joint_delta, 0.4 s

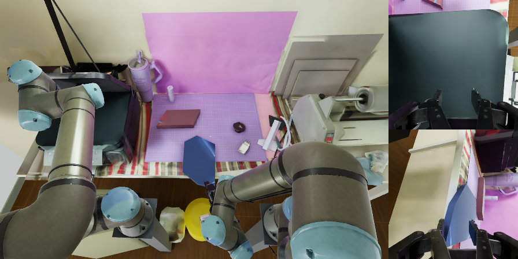R joints 168 -77 143 -27 137 -57, 132 3 35, 83 36 -42, 40 15 91, 44. L joints 109 -110 121 -113 -94 -74, 328 546 257, 21 1 -98, -98 -7 -21, 53. Camera -192 32 974, 55 4 -83, 5 -100 -2

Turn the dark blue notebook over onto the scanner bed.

R534558496466561531499 L500500500500500500499
